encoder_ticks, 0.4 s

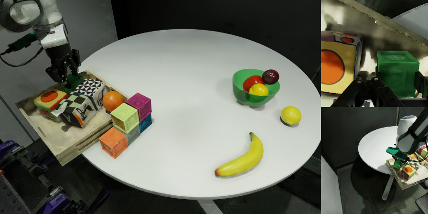R joints 40 25 -14 -135 17 159 82, 469 202 76, 1 1 -100, 94 33 2, 49. Camera 202 -407 492, 57 45 -69, 60 -80 -3
2503,2334,1885,515,2243,3855,2986,49

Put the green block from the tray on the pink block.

2537,2124,1771,467,2103,3692,3073,9
